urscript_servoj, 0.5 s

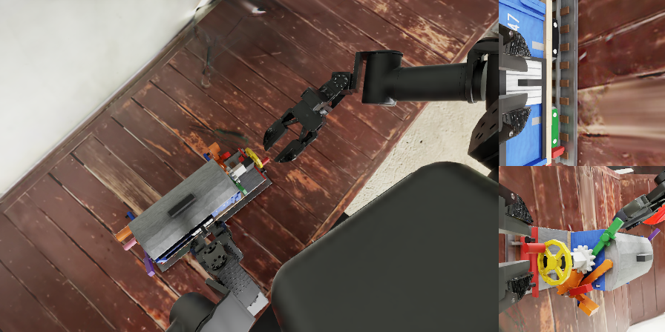R joints -3 -57 40 -80 -24 -23 49, 310 -199 116, 13 85 -51, 99 -16 -1, 31. L joints -42 48 -95 -126 -88 -4 -74, 293 77 133, 49 -8 -87, 16 99 0, 27. Camera 180 48 953, 18 -20 -96, -75 -66 0
servoj([-0.0581, -0.9872, 0.6983, -1.4001, -0.4261, -0.4076, 0.8506]) # right
rq_move(159) # right
servoj([-0.7307, 0.8371, -1.6664, -2.1944, -1.5391, -0.0770, -1.2876]) # left
rq_move(173) # left

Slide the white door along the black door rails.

servoj([0.0041, -1.1489, 0.6501, -1.5834, -0.5226, -0.3606, 0.8241]) # right
rq_move(155) # right
servoj([-0.7630, 0.8877, -1.6443, -2.3457, -1.4903, -0.0946, -1.3867]) # left
rq_move(170) # left
